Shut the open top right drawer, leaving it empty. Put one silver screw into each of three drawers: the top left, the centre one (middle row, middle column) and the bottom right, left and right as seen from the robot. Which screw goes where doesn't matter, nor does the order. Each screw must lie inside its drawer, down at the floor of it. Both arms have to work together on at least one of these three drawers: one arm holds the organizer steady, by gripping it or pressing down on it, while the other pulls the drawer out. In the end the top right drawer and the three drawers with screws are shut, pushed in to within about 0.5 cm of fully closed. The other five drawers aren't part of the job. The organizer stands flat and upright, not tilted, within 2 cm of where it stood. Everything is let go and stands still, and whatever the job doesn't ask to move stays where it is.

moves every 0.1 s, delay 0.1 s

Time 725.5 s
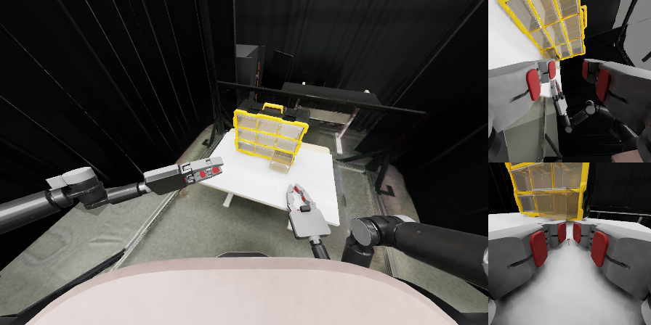C549 R567669354491508599600500509021e588609280 L473618349589509545520405477061e342586264 E500548

hold
hold
hold
hold
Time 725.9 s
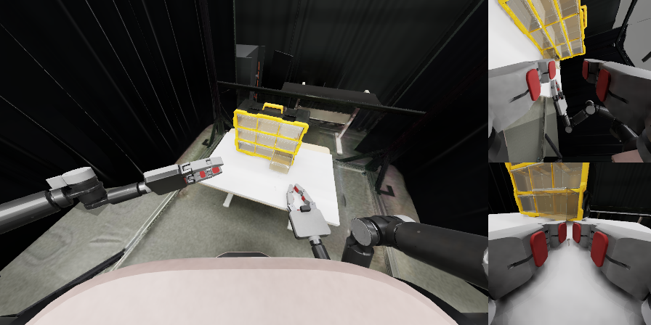C549 R567669354491507599600500509021e588609280 L473618349589509545520405477061e342586264 E500548

hold
hold
hold
hold
hold
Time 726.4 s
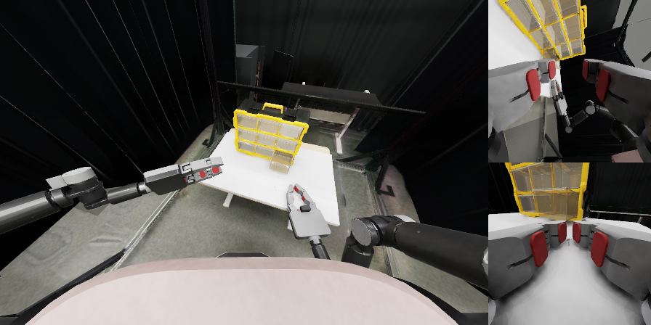C549 R567669354491507599600500509021e588609280 L473618349589509545520405477061e342586264 E500548

hold
hold
hold
hold
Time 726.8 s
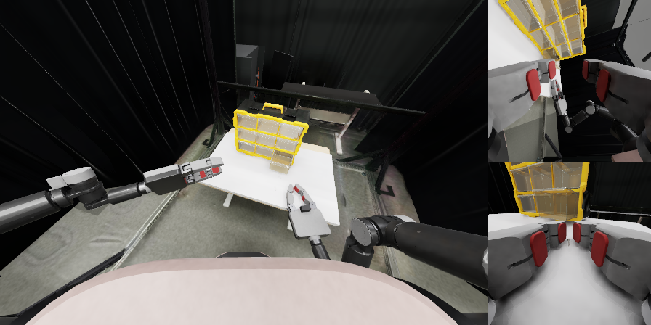C549 R567669354491507599600500509021e588609280 L473618349589509545520405477061e342586264 E500548

hold
hold
hold
hold
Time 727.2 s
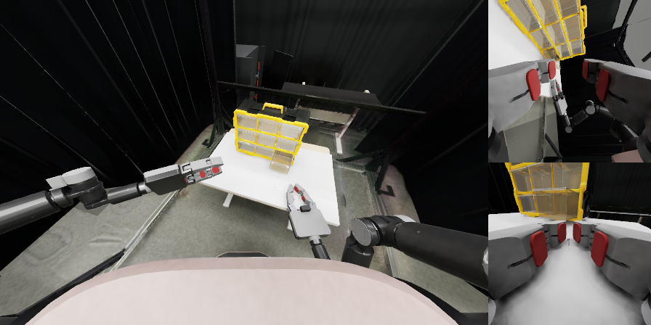C549 R567669354491507599600500509021e588609280 L473618349589509545520405477061e342586264 E500548

hold
hold
hold
hold
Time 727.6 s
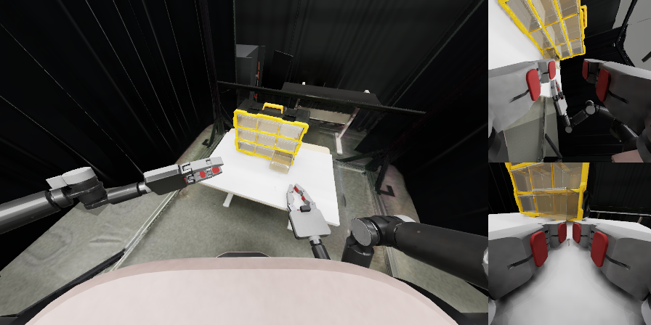C549 R567669354491507599600500509021e588609280 L473618349589509545520405477061e342586264 E500548

hold
hold
hold
hold
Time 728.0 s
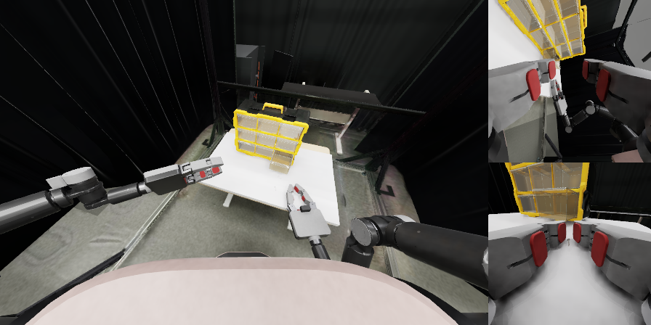C549 R567669354491507599600500509021e588609280 L473618349589509545520405477061e342586264 E500548

hold
hold
hold
hold
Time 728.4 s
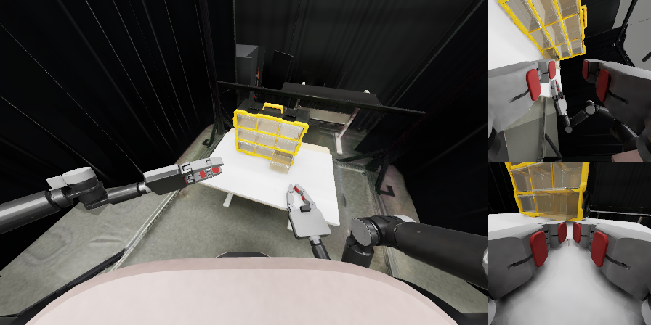C549 R567669354491507599600500509021e588609280 L473618349589509545520405477061e342586264 E500548

hold
hold
hold
hold
hold
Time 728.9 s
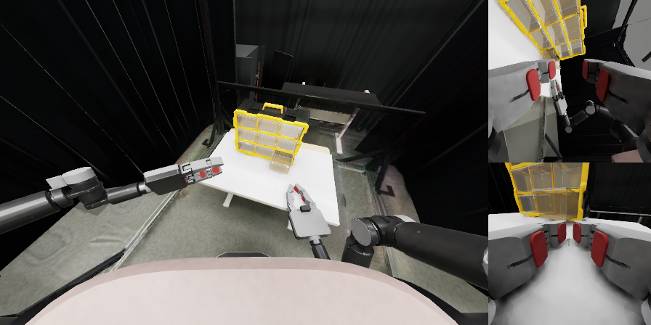C549 R567669354491507599600500509021e588609280 L473618349589509545520405477061e342586264 E500548

hold
hold
hold
hold
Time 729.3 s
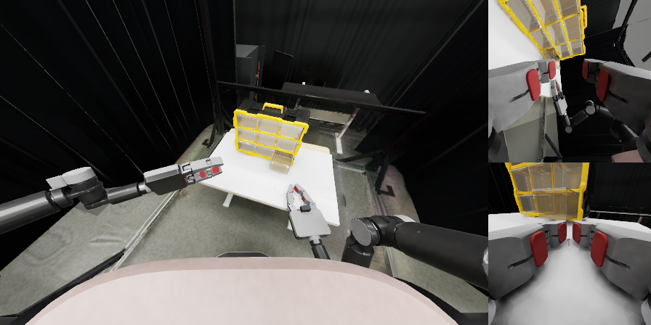C549 R567669354491507599600500509021e588609280 L473618349589509545520405477061e342586264 E500548

hold
hold
hold
R500501501
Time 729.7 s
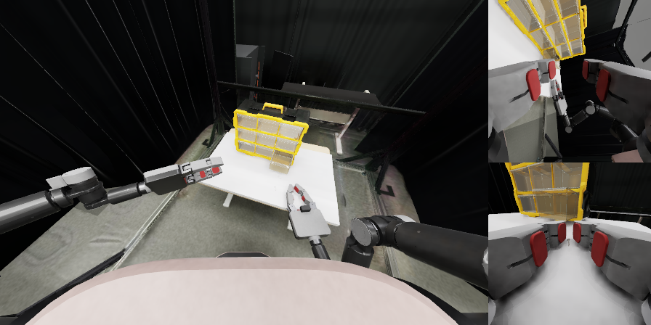C549 R567669354491507599600500509021e588609280 L473618349589509545520405477061e342586264 E500548

R499502501
R499502501
R499502501
R499502500
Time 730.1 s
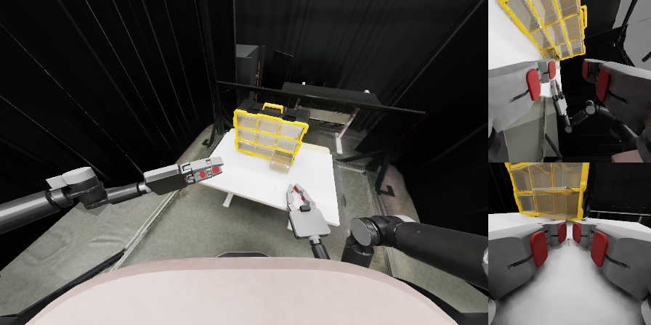C549 R567669354491508599600500509020e588609280 L473618349589509545520405477061e342586264 E500548

R499503500
R500503500
R500502500
R500503500
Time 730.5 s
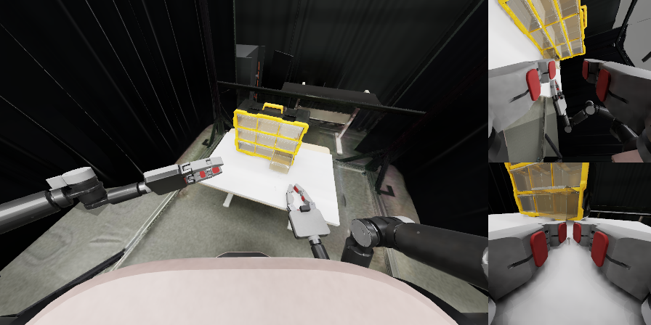C549 R567670354491507599600501509021e588610280 L473618349589509545520405477061e342586264 E500548

R499503500
R499502500
hold
hold
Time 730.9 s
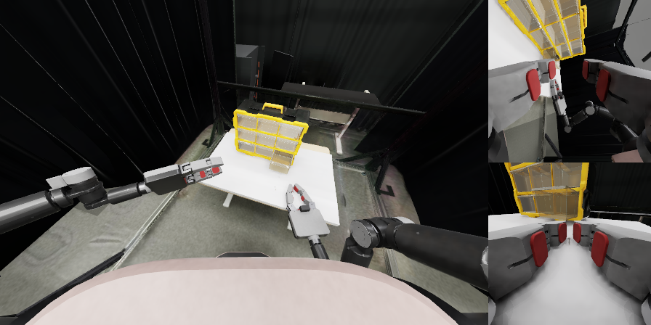C549 R567670354491507599600501509021e588610279 L473618349589509545520405477061e342586264 E500548

hold
R500500499
R500498498
R500498498
R499498498
R500500499
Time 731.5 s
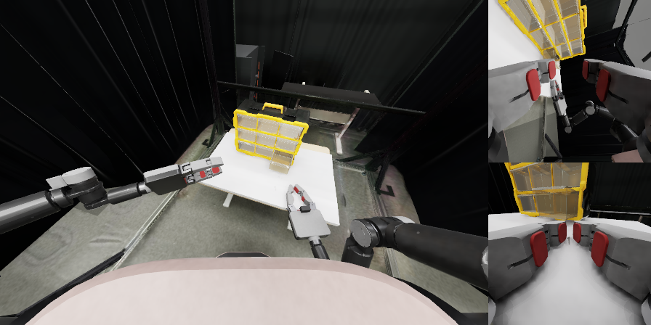C549 R567670353491507599600501509021e588610280 L473618349589509545520405477061e342586264 E500548

R500502500
R500502500
R499503500
R499503500
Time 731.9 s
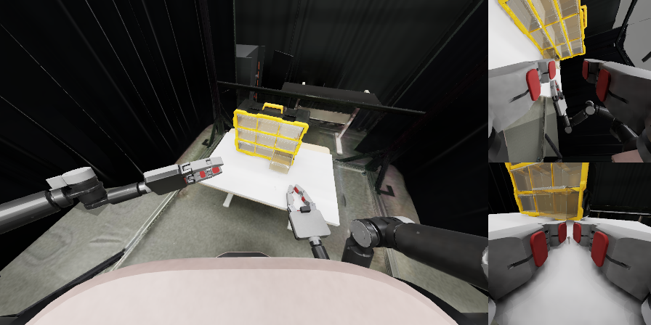C549 R567670353491507599600501509021e588610280 L473618349589509545520405477061e342586264 E500548

R500503500
hold
hold
hold
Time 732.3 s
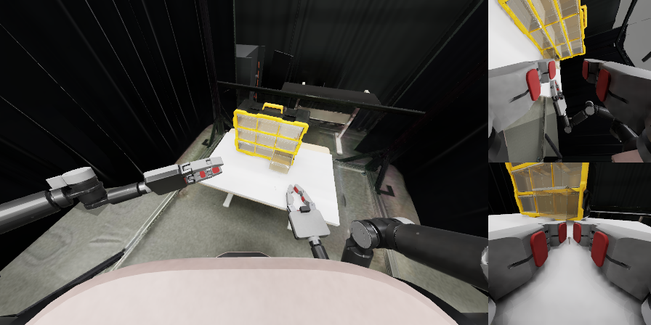C549 R567670353491507599600501509021e588611279 L473618349589509545520405477061e342586264 E500548

hold
R499501500500500500491
R499501500500500500491
hold
hold
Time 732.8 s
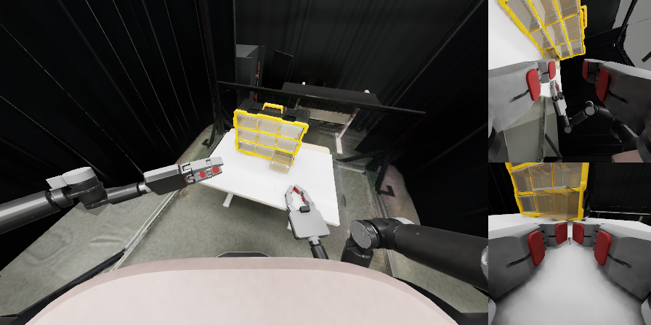C549 R567670354491507599600501509011e588611279 L473618349589509545520405477061e342586264 E500548

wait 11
R500500500
R500499500
R500498500
R500498500
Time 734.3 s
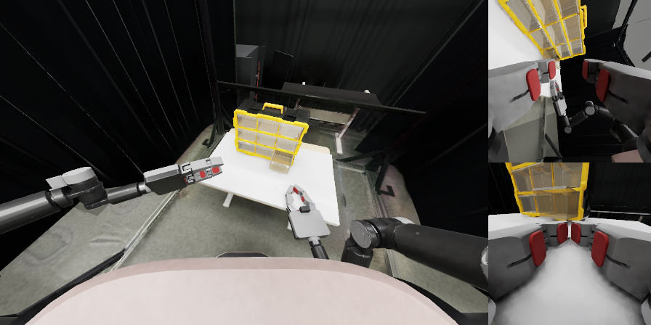C549 R567670353491507599600501509012e588610279 L473618349589509545520405477061e342586264 E500548

R499498501
R500498501
R500497500
R499498500
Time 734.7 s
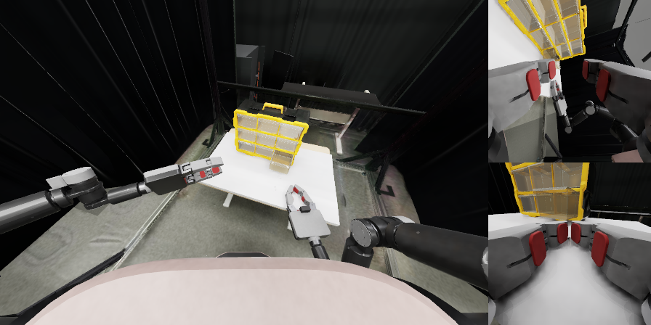C549 R567669353491507599600501509012e588610280 L473618349589509545520405477061e342586264 E500548

R499498500
R500498500
R500498500
R500498501
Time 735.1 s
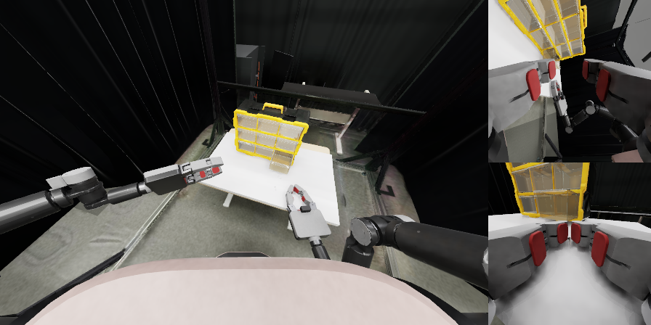C549 R567668353491507599600501509012e588609281 L473618349589509545520405477061e342586264 E500548

hold
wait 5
R500500501
R500500502
R500501503499500500500
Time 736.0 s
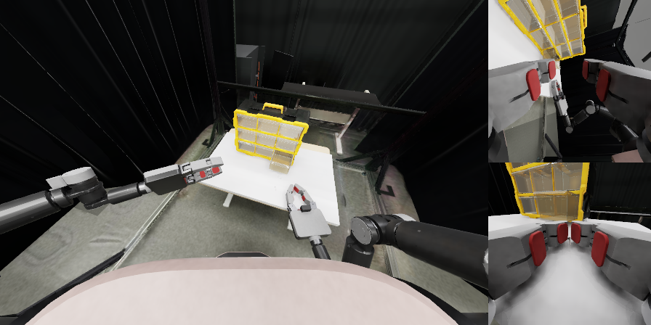C549 R567668353491507599600501509012e588609281 L473618349589509545520405477061e342586264 E500548

R500501503
R501500504498500500500
R501500505
R501499506498501499500
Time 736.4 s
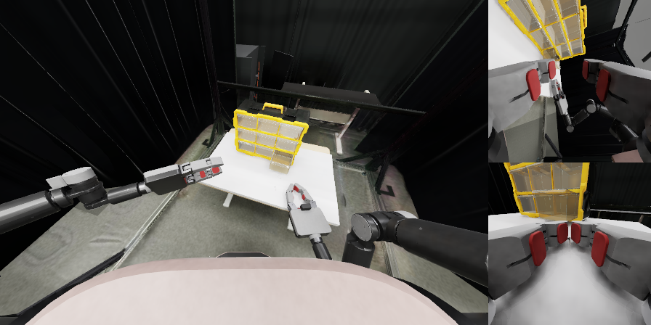C549 R567668355491509599600501509012e588607283 L473618349589509545520405477061e342586264 E500548

R502500505497501499500
R502500506
R501500506498500500500
R501500505497500500500
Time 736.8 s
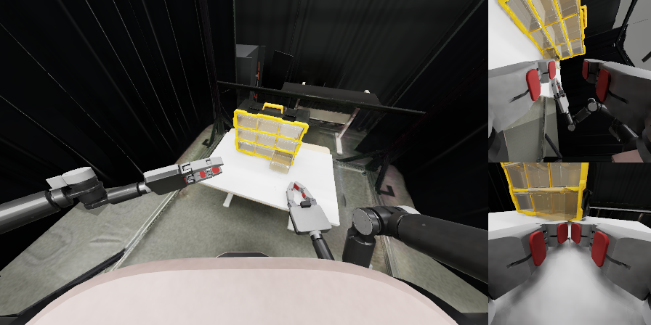C549 R568668357492513599600500508012e589604286 L473618349589509545520405477061e342586264 E500548

R501499504
R502500504498501499500
R502500504497501499500
R501499505497501500500
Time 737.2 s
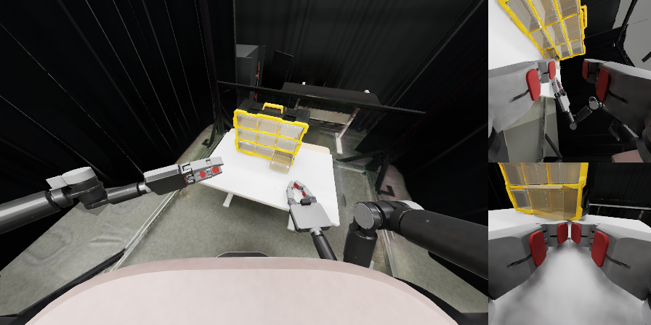C549 R569667359493517598600500507012e589600289 L473618349589509545520405477061e342586264 E500548

R501500505
R501500504498500500500
R501500503497500500500
R501500504497501500500
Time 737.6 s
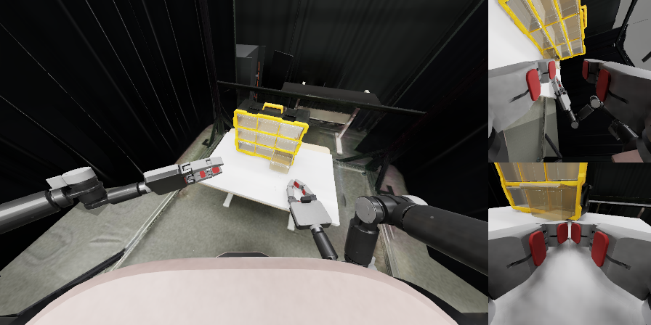C549 R569667360493520598600501507012e590596291 L473618349589509545520405477061e342586264 E500548

R501500504497501500500
R501499504
R502499503498500499500
R502500503497500499500
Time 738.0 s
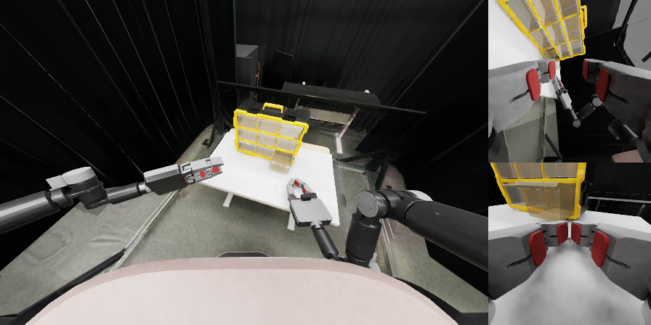C549 R570667362494524597600500506012e590593294 L473618349589509545520405477061e342586264 E500548

R501500503497501500500
R501500502
R500500502498500500500
R500501502
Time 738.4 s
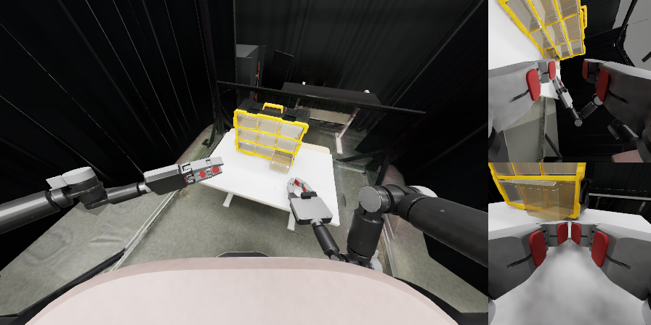C549 R570667362495528596600500505012e590589295 L473618349589509545520405477061e342586264 E500548

R501500502
R501500501498500500500
R501500502497501500500
R501499503497501499500
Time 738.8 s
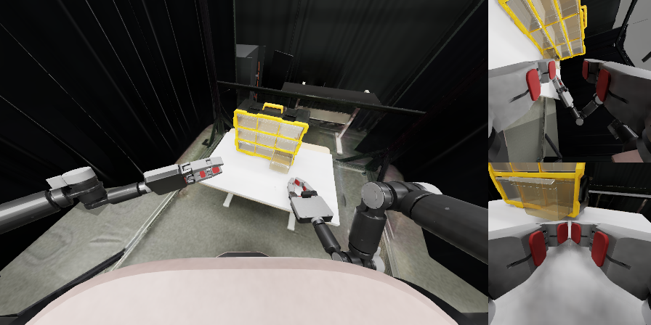C549 R570667363495530595600501505012e591586297 L473618349589509545520405477061e342586264 E500548

R500500502497500500500
R501500502497500500500
R501500502
R501500502498501500500
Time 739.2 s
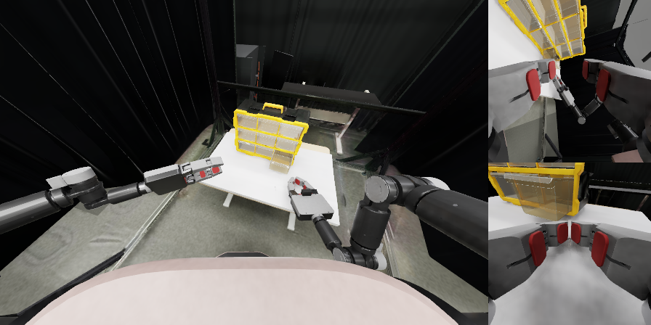C549 R571667364496535594600500504012e592581299 L473618349589509545520405477061e342586264 E500548

R501500501497501500500
R500499502497500500500
R500499502497500500500
R501500501497500500500
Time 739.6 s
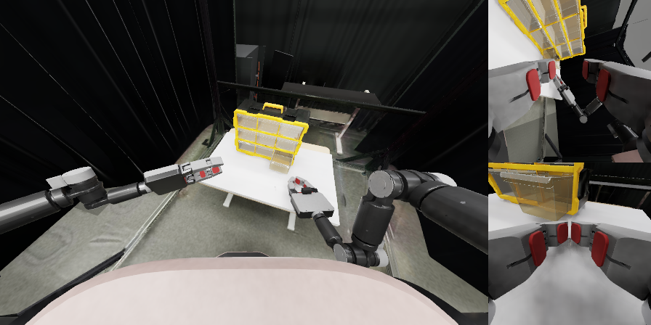C549 R571667364497539592600500503012e592578300 L473618349589509545520405477061e342586264 E500549

R501500501497500500500
hold
R500500501499501499500
R500501501498500499500
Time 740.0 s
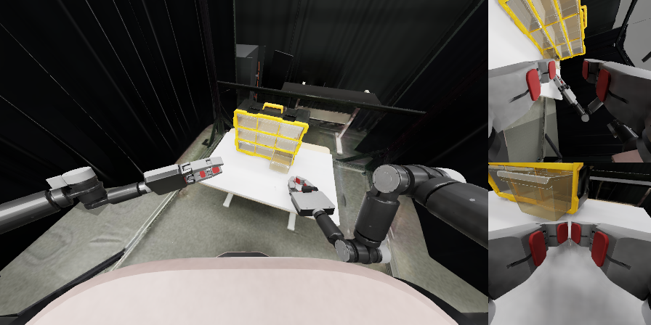C549 R572667365497542591600500503012e593574301 L473618349589509545520405477061e342586264 E500549

hold
hold
hold
hold
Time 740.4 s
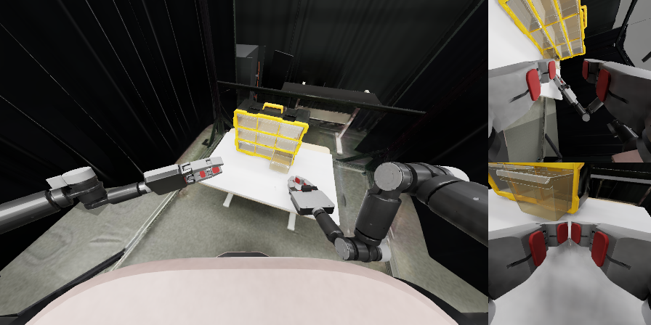C549 R571667365497543590600500503012e593573301 L473618349589509545520405477061e342586264 E500549

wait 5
R500500500499501500500
hold
hold
R501501500499500500500
R501501500498500500500
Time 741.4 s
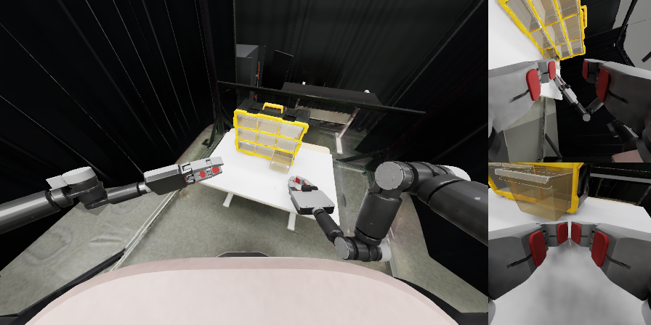C549 R571667365498544590600500502012e594572301 L473618349589509545520405477061e342586264 E500549

R500500501498500500500
R500500501497500500500
hold
R501500500498500500500
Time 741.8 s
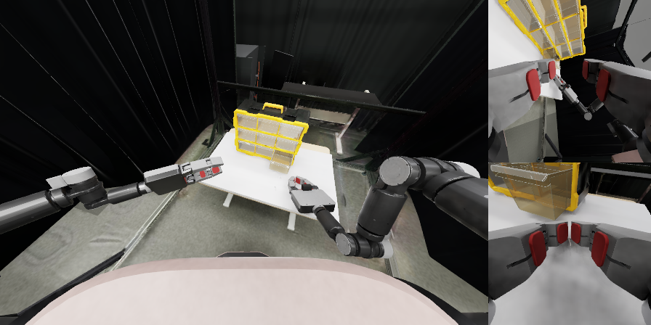C549 R572667365498548588600500502012e594568302 L473618349589509545520405477061e342586264 E500549

R500501499497500500500
R500500500497501500500
R500500500497501500500
hold
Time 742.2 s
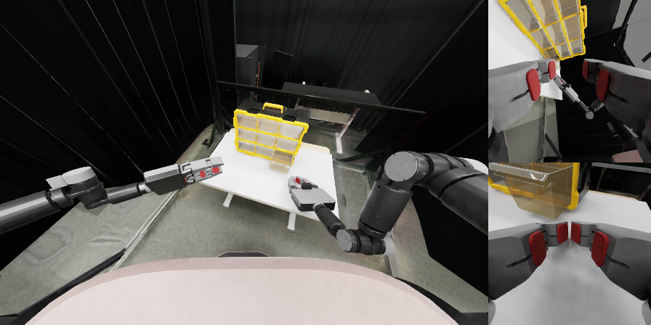C549 R571667364498551586600500502012e595564302 L473618349589509545520405477061e342586264 E500549

R501499500498500500500
R500500500497500500500
R500500501497500500500
R500500500
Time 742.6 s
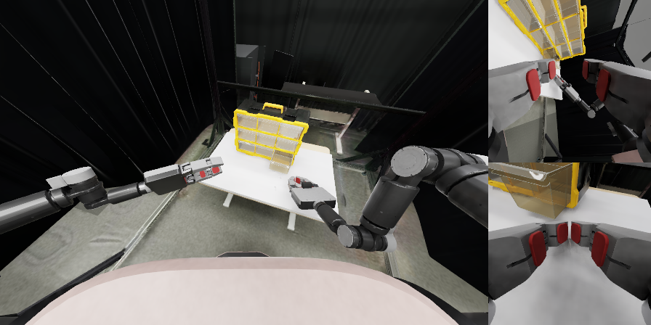C549 R572667364499555584600500502012e597561303 L473618349589509545520405477061e342586264 E500549

R501500500498500500500
R500501499497500500500
R500499500497501500500
R500500499
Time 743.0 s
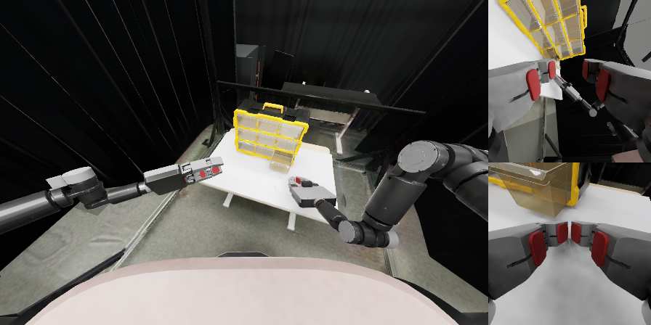C549 R572667364499558582600500502012e598557303 L473618349589509545520405477061e342586264 E500549

R500500499498500500500
R500501499497500500500
R500499500497500500500
R500500499
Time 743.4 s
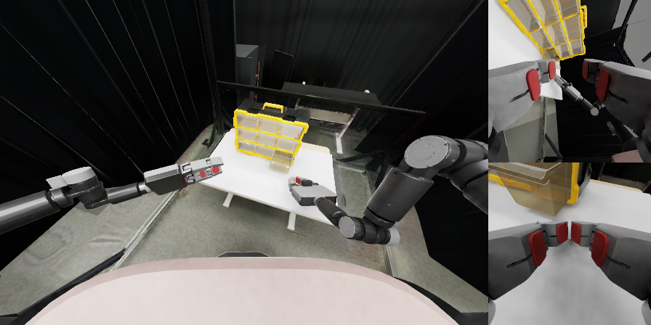C549 R572667363499561579600500501012e599554302 L473618349589509545520405477061e342586264 E500549

R500500500498500500500
R500501499497500500500
R500500499497501501500
hold
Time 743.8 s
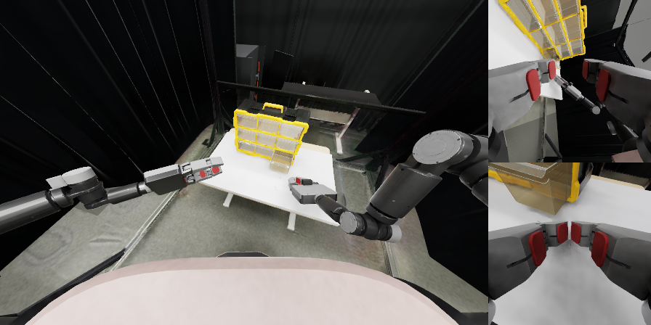C549 R572667363499565576600500501012e600550302 L473618349589509545520405477061e342586264 E500549

R500500499498500500500
R500500498497500500500
hold
R500500499498500500500
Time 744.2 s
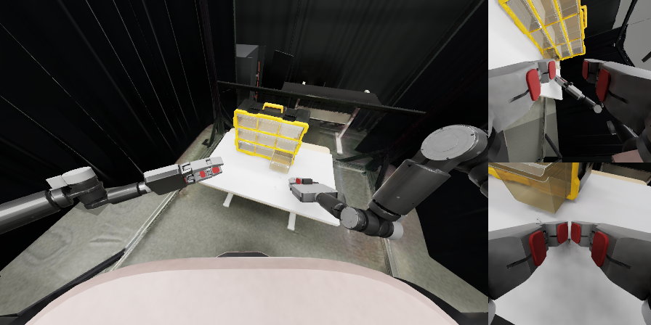C549 R572667362499567575600500501012e601547302 L473618349589509545520405477061e342586264 E500549

R500501498497500500500
R500500499497500500500
hold
R500500500498500500500
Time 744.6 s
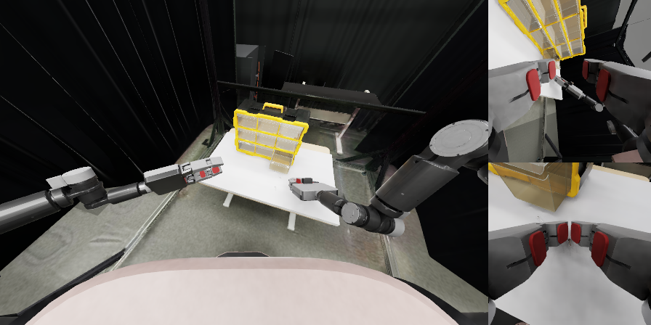C549 R572667361499569572600500501012e603544301 L473618349589509545520405477061e342586264 E500549

R500501498
R500500499498501500500
hold
R499500500
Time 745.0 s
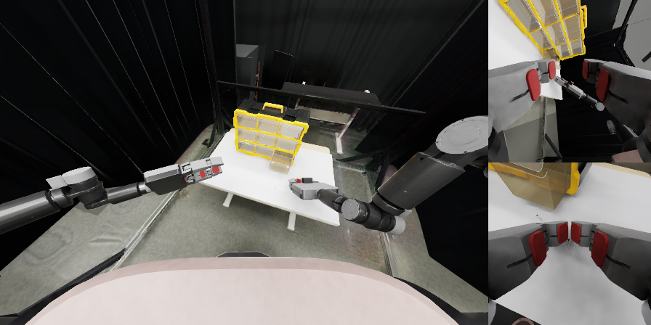C549 R572667360500572570600500500012e603543301 L473618349589509545520405477061e342586264 E500549

R500500499499500500500
R500501499
hold
hold
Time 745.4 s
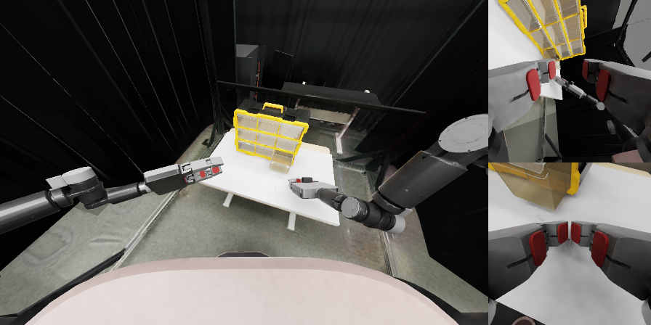C549 R572667360500572569600500500012e603542300 L473618349589509545520405477061e342586264 E500549

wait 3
B503504496
B504509493
B506514490
B507517489
B507518488
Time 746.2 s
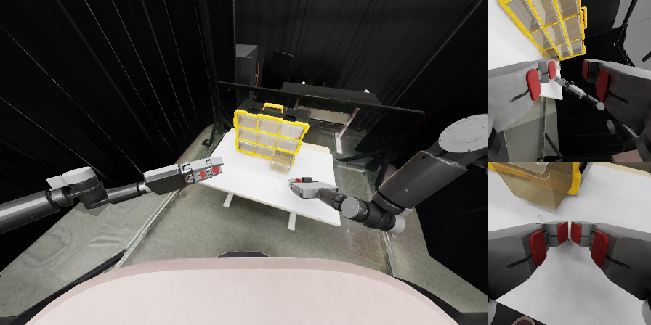C549 R571667360500572569600500500012e603542300 L473618349589509544520405477061e342586264 E500549

B507518488
B507518488
B507517488
B506517487
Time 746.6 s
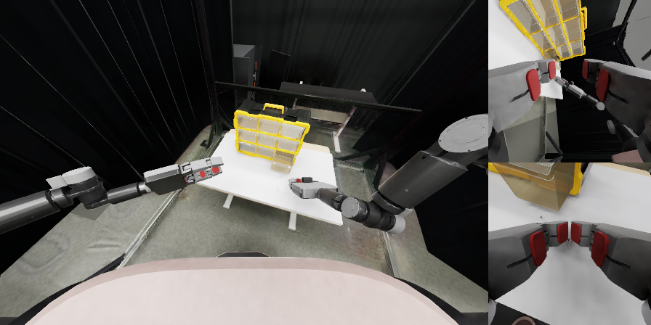C549 R573661358501572569600500499012e604536297 L475612347590509544520405477061e343580264 E500549

B506517487
B506518487
B506518487
B506518487
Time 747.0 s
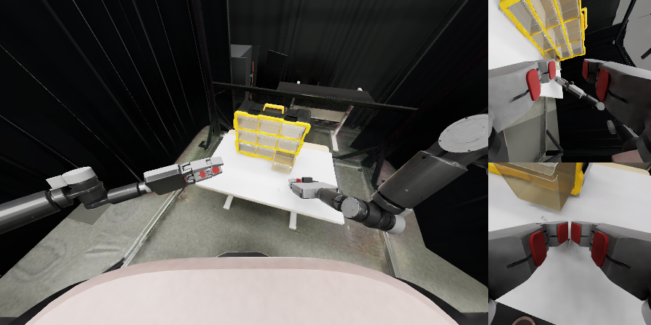C549 R574660358501572569600500499012e604535297 L475611347590509544520405477061e343579263 E500549

B506518488
B506518488
B506518487
B507518487
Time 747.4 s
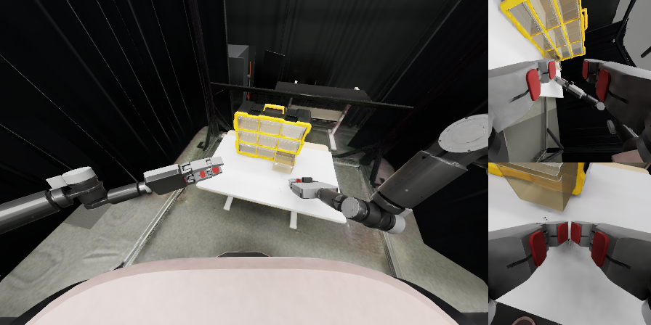C549 R573662358500572569600500500012e605536297 L475612346589509544520405477061e344580262 E500549

B507518487
B507518488
B507518488
B507518488
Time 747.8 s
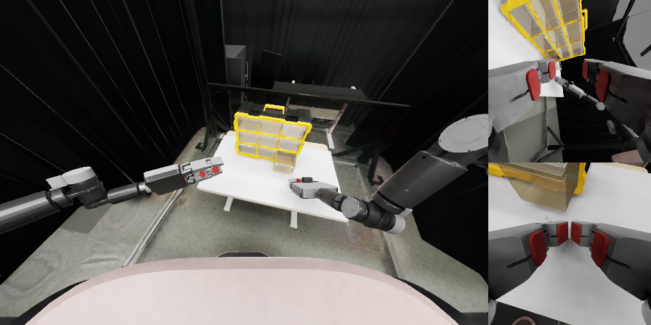C549 R577665356500572569600500500012e608540296 L479616345589509544520405477061e347584260 E500549

B507517487
B507517487
B507517487
B507517487
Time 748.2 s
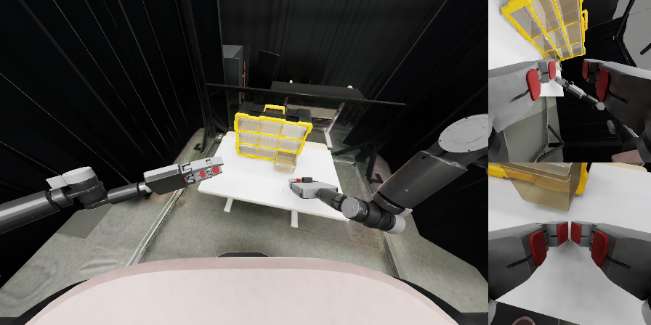C549 R569658357500572569600500500012e601532297 L471608346589509545520405477061e340576261 E500549

B507518488
B507518487
B508518488
B508518488
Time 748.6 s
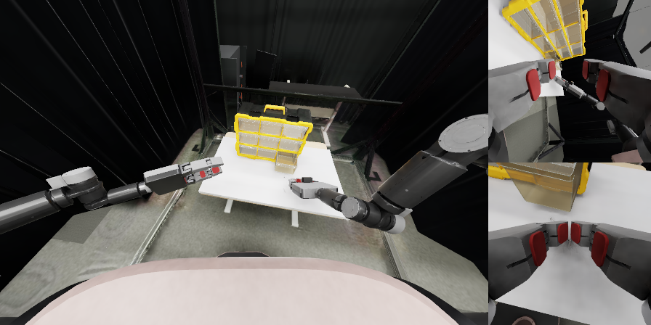C549 R574664357501572569600500499012e605538296 L475614346589509544520405477061e343582262 E500549

B508518487
B507518487
B507517487
B507517487
